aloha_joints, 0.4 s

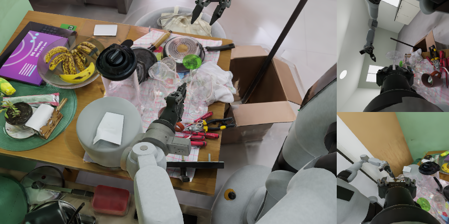R joints 44 25 -80 97 96 -38 -54, 444 -100 450, 2 91 -41, 83 -24 -50, 80. L joints 142 20 -74 -111 14 -35 -17, 410 43 324, 17 -97 -19, -23 15 -96, 12. Camera 178 520 1040, 27 -44 -85, -86 -52 0
[2.477, 0.342, -1.288, -1.934, 0.245, -0.615, -0.303, 0.12, 0.761, 0.434, -1.401, 1.702, 1.667, -0.656, -0.937, 0.78]

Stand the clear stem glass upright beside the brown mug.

[2.546, 0.323, -1.360, -1.935, 1.011, -0.242, -0.639, 0.00, 0.761, 0.434, -1.401, 1.702, 1.667, -0.656, -0.937, 0.77]
